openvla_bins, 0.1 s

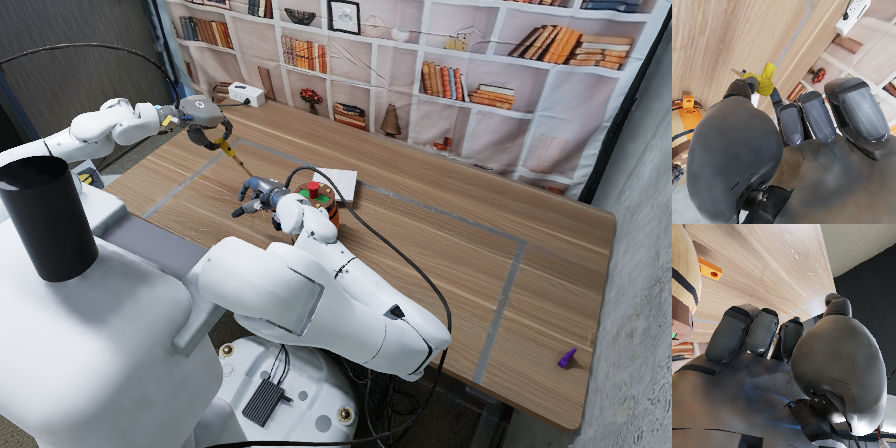R -245 -42 1123, -58 52 63, -13 70 -70, 47, tips -66 -135 233, -63 -194 232, -28 -136 138, -7 -141 132, 7 -152 120. L -316 -225 1199, 0 37 93, 49 -81 32, 19, tips -62 152 219, -63 183 219, -32 148 125, -15 158 120, 5 162 111. Camera 965, 0 -68 -73

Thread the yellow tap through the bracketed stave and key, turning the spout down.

128 128 128 128 128 128 135 128 128 128 128 128 128 128 128 128 128 128 128 128 128 128 128 127 128 127 127 126 0 128 128 128 128 128 128 128 128 128 128 128 128 128 128 128
